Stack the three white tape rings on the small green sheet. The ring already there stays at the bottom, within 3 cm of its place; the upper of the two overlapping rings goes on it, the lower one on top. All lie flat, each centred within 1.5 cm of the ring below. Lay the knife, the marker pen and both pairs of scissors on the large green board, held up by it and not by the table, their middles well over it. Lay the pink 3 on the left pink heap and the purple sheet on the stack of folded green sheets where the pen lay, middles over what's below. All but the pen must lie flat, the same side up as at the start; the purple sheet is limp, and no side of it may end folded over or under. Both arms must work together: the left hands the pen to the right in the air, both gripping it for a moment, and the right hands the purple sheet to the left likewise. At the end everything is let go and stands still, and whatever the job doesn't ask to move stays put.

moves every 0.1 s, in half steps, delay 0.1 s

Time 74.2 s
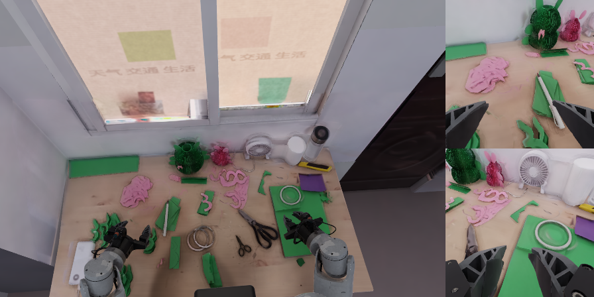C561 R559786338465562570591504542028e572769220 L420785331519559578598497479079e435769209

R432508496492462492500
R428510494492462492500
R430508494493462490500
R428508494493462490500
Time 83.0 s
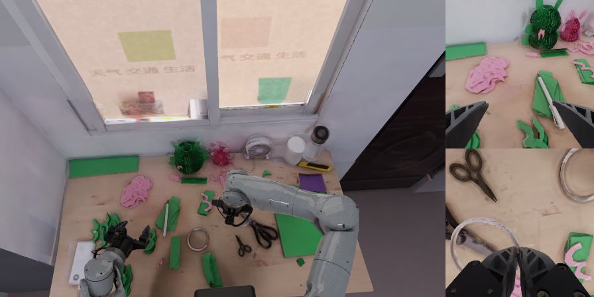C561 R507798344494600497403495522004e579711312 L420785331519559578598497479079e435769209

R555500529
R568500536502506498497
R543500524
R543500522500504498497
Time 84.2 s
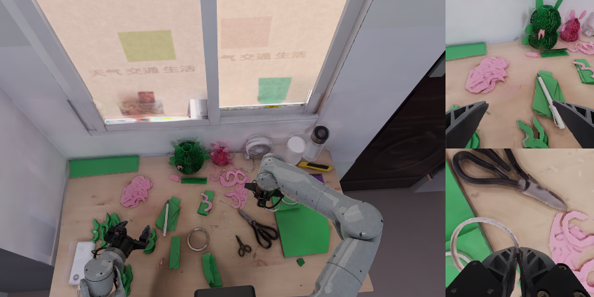C561 R538798360497600499404498529004e591708306 L420785331519559578598497479079e435769209

R557498529502502498497
R570498536502506496497
R543500520
R543504522500504500497
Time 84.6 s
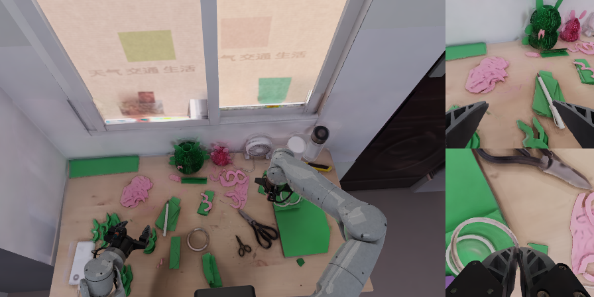C561 R549798365499600499405499531004e593708304 L420785331519559578598497479079e435769209

R555508529500504500497
R566512532502506496497
R541534516
R520556505
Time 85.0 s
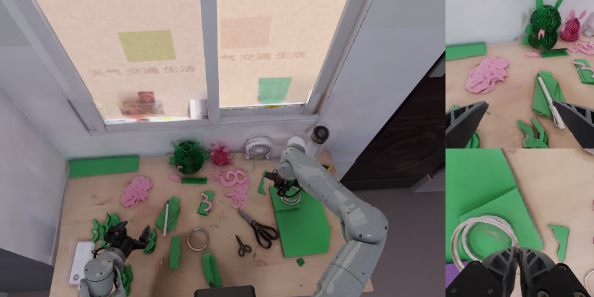C561 R559799371500600501406500533004e594709304 L420785331519559578598497479079e435769209

R506542496
R502526496e496522502
R500522500e496520502
R498518498
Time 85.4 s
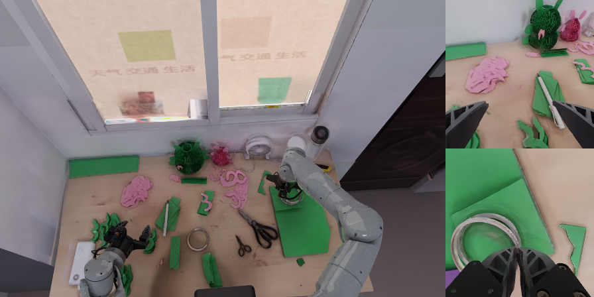C561 R561807371500600501406500533004e593713304 L420785331519559578598497479079e435769209

R498506498
R500500500500500500514
R500500500500500500512
R500500500500500500507
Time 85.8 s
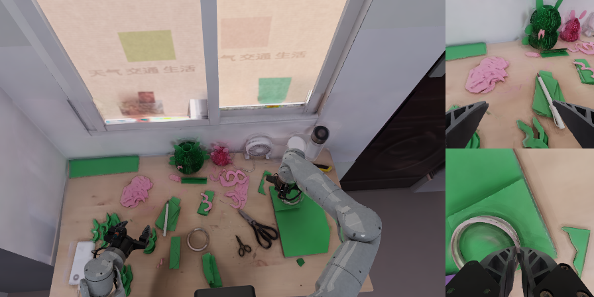C561 R561808371500600500406500533010e593714304 L420785331519559578598497479079e435769209

hold
R500480500
R500460500
R498446504
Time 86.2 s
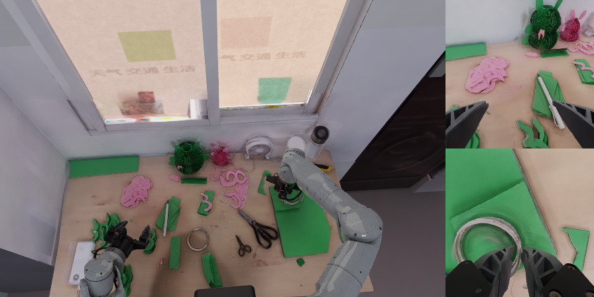C561 R561806370501600500406501533014e593713304 L420785331519559578598497479079e435769209

R498444504
R500466504
R500488504
hold
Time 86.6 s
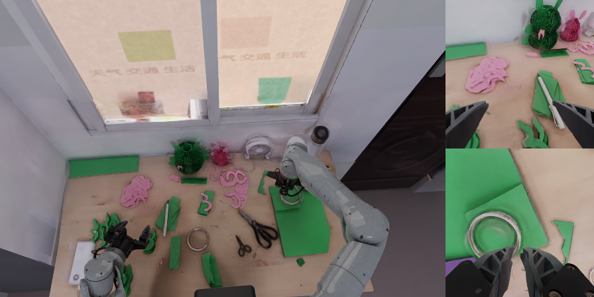C561 R561798371500600500406500534014e595710303 L420785331519559578598497479079e435769209

hold
R473500487498504502506
R445500475496508502506
R449500479496506502500
R447500481496506502500
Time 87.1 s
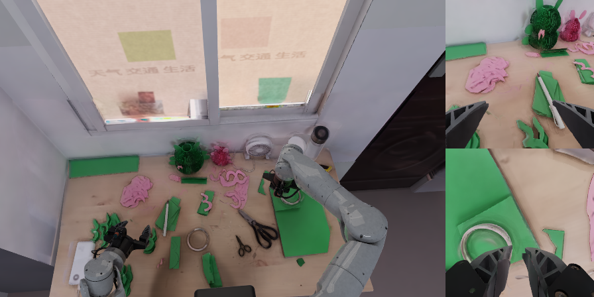C561 R554798368499600498407500537019e594710304 L420785331519559578598497479079e435769209

R441502475496510502500
R430504470494510504500
R453504479496508502500
R453502479496508502500
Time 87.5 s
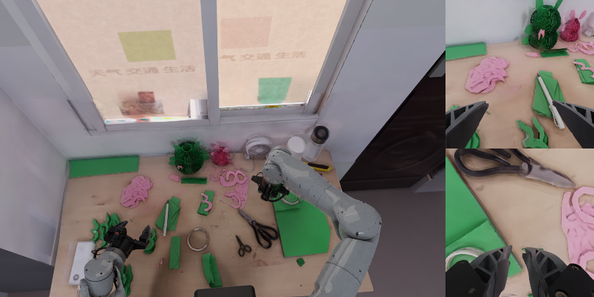C561 R543798363498600495410500544019e590710306 L420785331519559578598497479079e435769209

R441502473494510504500
R430502468494510504500
R453502477496506502500
R453504479496506502500
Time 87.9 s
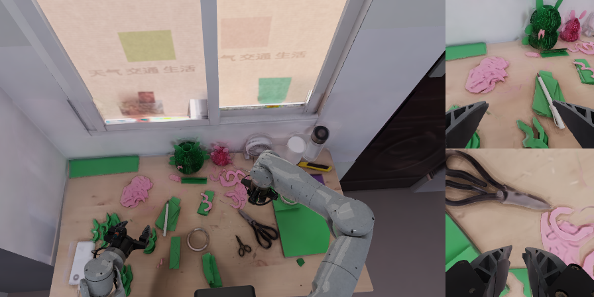C561 R532798358495600492414500551019e586711309 L420785331519559578598497479079e435769209

R441504475496512504500e473494515
R430504468494512504500e469494516
R457500482498506500500
R455500482498506502500
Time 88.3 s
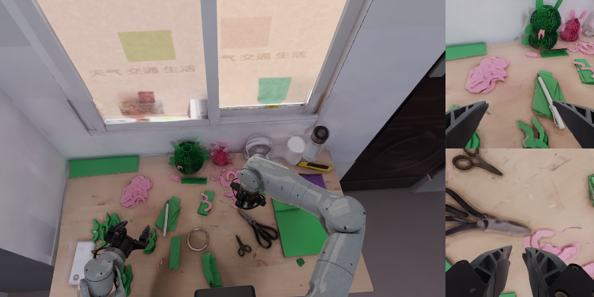C561 R520799353493599489418500557019e582711311 L420785331519559578598497479079e435769209

R441502475494512504500
R435502470494512506500
R437504473494514506500
R435504470494516506500
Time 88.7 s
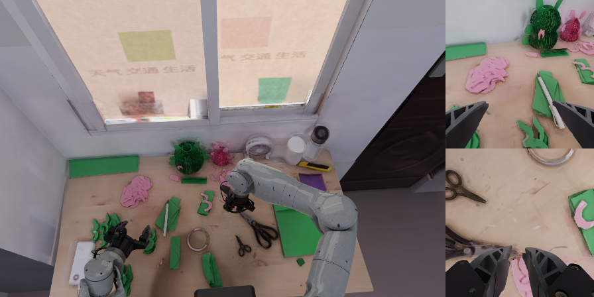C561 R509799348489598486423501564019e577712313 L420785331519559578598497479079e435769209

R451502479496512504500
R455502480496512506500
R445502477494518508500
R443504473494518508500
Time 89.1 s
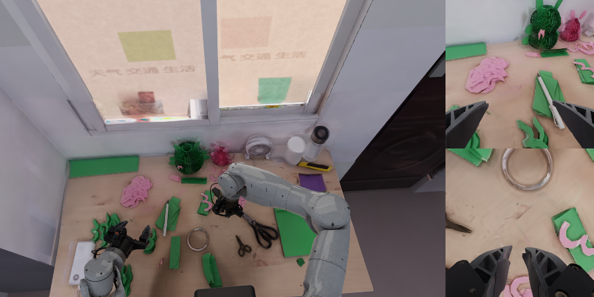C561 R499799344484597484431500573019e573714314 L420785331519559578598497479079e435769209

R447504477494518508500
R453502477493520510500
R457502480493520510500
R477502487496510506500
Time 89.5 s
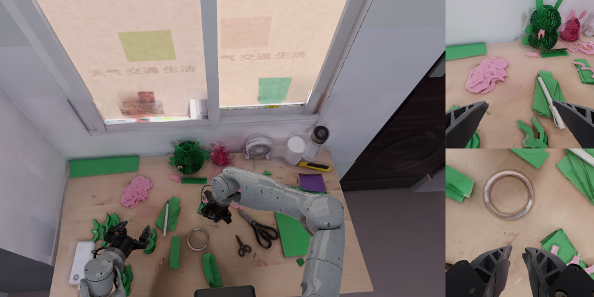C561 R488800339475595483443500582019e571718315 L420785331519559578598497479079e435769209

R478502491496510506500
R474500491496516506500
R481502489498512504500
R483502489498510506500
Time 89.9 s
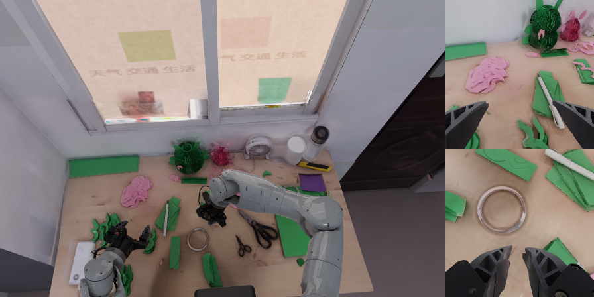C561 R484800337470594483451500587019e571720314 L420785331519559578598497479079e435769209

R482500491496512506500
R486502493496512506500
R488500495498508504500
R492502496498506502500
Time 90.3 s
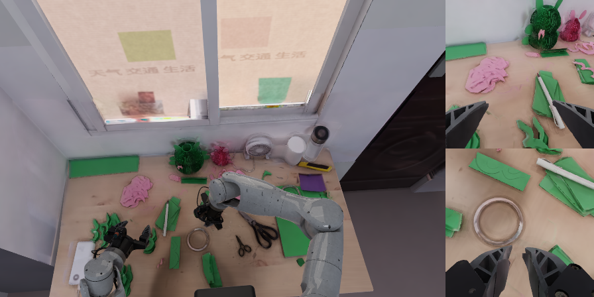C561 R481800336465592484458500591019e571723313 L420785331519559578598497479079e435769209

R490500495500504504500
R490500493500504504500
R490502495498506502500
R492502498
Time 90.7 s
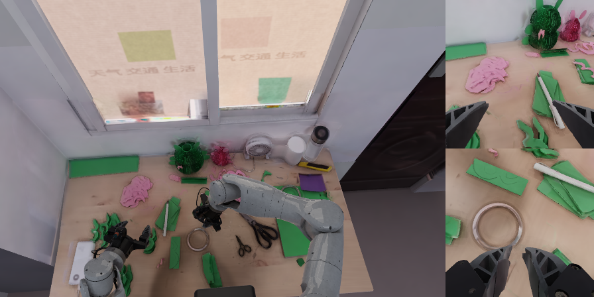C561 R479800335463592484461500592019e572724313 L420785331519559578598497479079e435769209

R494500498
hold
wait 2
R482518493
R467536486
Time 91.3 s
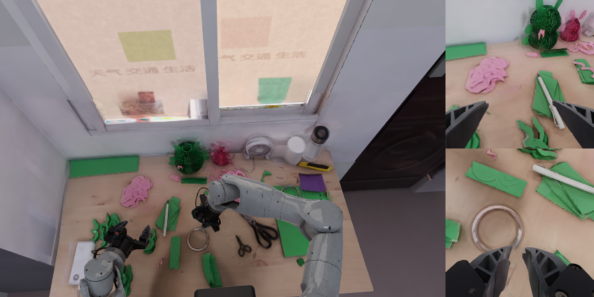C561 R478800335463591484462500592019e571725313 L420785331519559578598497479079e435769209

R465542482500502500500
R471540484
R481532489
R490526491
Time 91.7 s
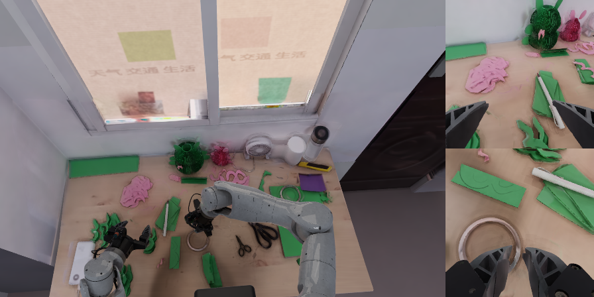C561 R471807332462591485463500593019e566729313 L420785331519559578598497479079e435769209

R496524498
R498524498
R500516498
R502506500
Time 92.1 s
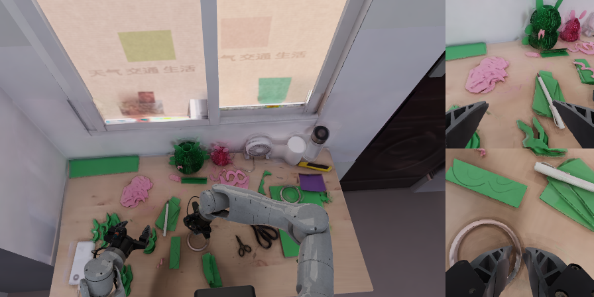C561 R470812331462591485463500593019e564732313 L420785331519559578598497479079e435769209

R500502502500498500480
R500502500500498500480
R502502500500500500493
R502502500500500500495
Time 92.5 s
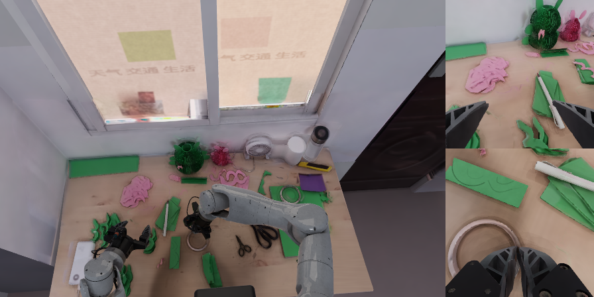C561 R470812331462591485463500593006e564732313 L420785331519559578598497479079e435769209

R502502500500500500495
R500502500500500500495
R500480500
R500460500
R498436502
R498426504
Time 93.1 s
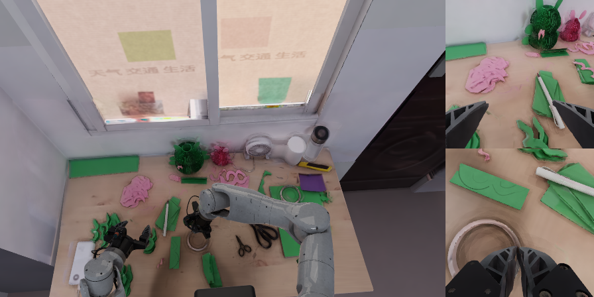C561 R470807331462591484463501593006e565730313 L420785331519559578598497479079e435769209

R498452506e506490502
R498482504e502504498
hold
hold
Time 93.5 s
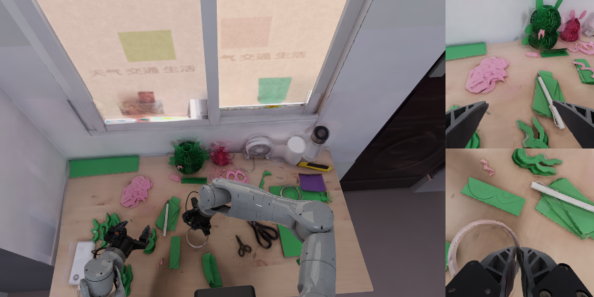C561 R470800332462591485463500593006e566728313 L420785331519559578598497479079e435769209

hold
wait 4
R527498511500510500495
R555498523500518500495
R569498528500522500495
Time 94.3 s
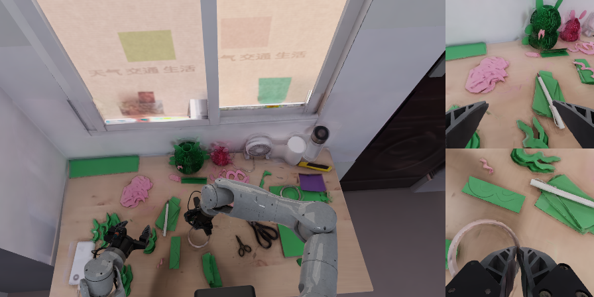C561 R473800333461591486467500594006e569728312 L420785331519559578598497479079e435769209

R567498526500522500495
R567498526500522500495
R543498518500516500495
R543498518500514500495
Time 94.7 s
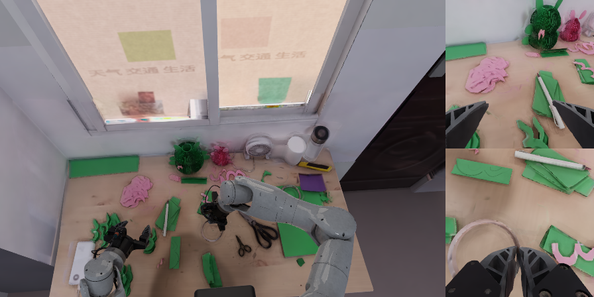C561 R487799338460591493482500598006e581728308 L420785331519559578598497479079e435769209

R555496521500518500495
R571498528500524500495
R545498516500514502495
R545500518500514500495
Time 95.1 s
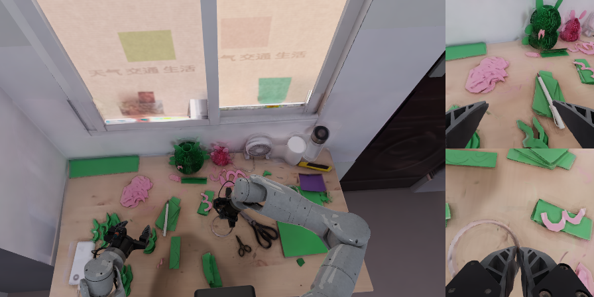C561 R498799343459591498494500600006e589727303 L420785331519559578598497479079e435769209

R555498523500520500495
R569498528500524500495
R543498516500514500495
R543498518500514500495
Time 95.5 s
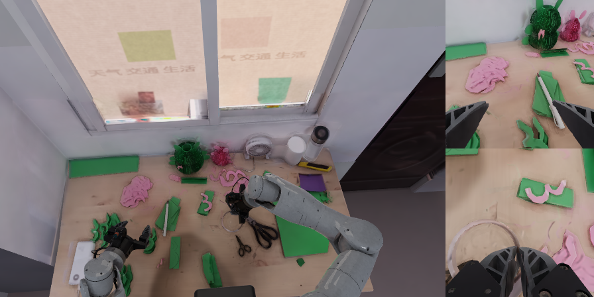C561 R509798347459591503507500600006e596727298 L420785331519559578598497479079e435769209

R557496523500520500495
R571498528500524500495
R545498516500514500495
R545500518502514500495
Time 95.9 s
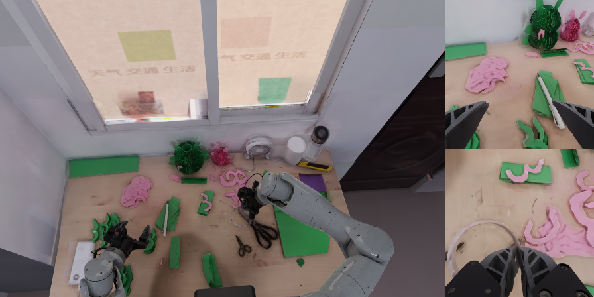C561 R520798351460591508520501598006e602726293 L420785331519559578598497479079e435769209

R557498525502520500495
R571498528500522500495
R545498518500514500495
R545498520500516500495
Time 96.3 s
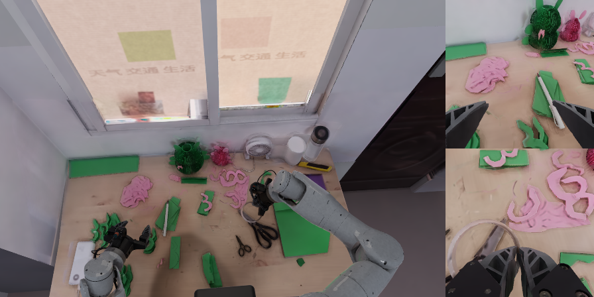C561 R531797356461591513532500595006e606724289 L420785331519559578598497479079e435769209

R557498523500520500495
R572498530500524498495
R547500519500516500495
R545498518500514500495
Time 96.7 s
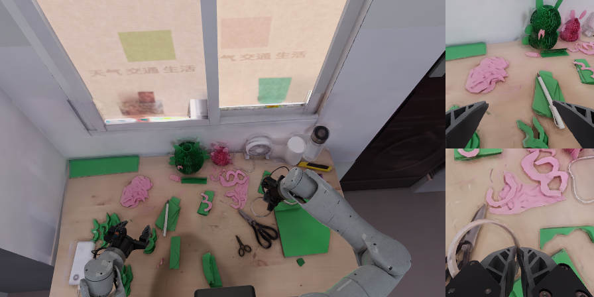C561 R542797360464591518544500590005e609723285 L420785331519559578598497479079e435769209

R559498523500518500495
R570498530502524500495
R547500519500516500495
R545500516500514500495
